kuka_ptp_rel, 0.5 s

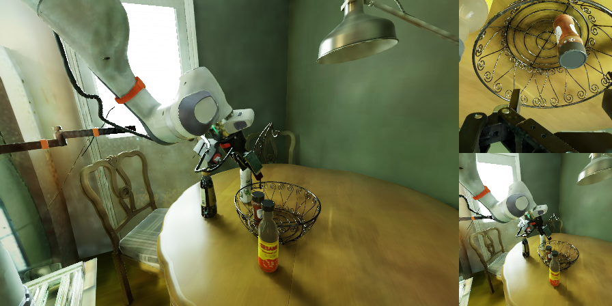R joints 17 -2 -15 -141 -21 168 29, 585 36 238, 48 -6 -88, 13 99 1, 87. Camera 230 -401 469, 51 82 -27, 84 -54 -5

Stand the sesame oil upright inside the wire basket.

PTP_REL {A1 -0.85, A2 -4.92, A3 -4.93, A4 -3.57, A5 2.12, A6 -1.48, A7 -7.11}
GRIP(87.6)
